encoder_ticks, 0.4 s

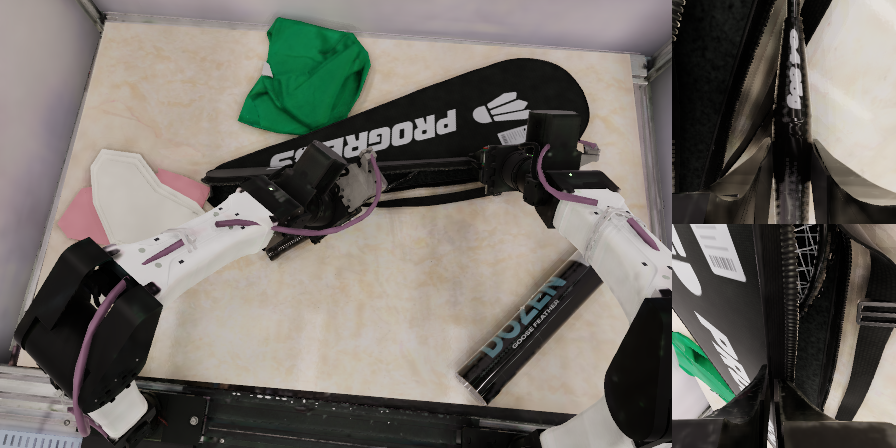R joints 7 113 74 -16 -1 88, 482 -212 61, 55 8 -83, -82 -13 -56, 2. L joints -35 115 74 -21 10 18, 354 43 20, 27 -40 -88, -81 -58 1, 26. Camera 149 3 776, 25 3 -97, 10 -99 -1
2123,3334,2889,1868,2040,3049,2,1655,3358,2893,1810,2158,2248,26

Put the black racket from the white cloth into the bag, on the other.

2123,3334,2889,1868,2040,3049,0,1652,3365,2906,1812,2129,2235,0
